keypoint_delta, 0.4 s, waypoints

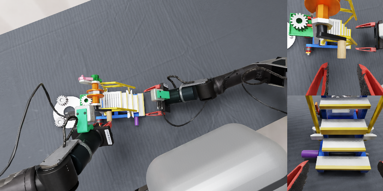R 21 843 175, -86 50 -7, -8 0 100, 89. L -119 632 62, 19 83 52, 96 -26 7, 33. Camera 923, 0 97 23, 100 0 0

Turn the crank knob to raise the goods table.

done
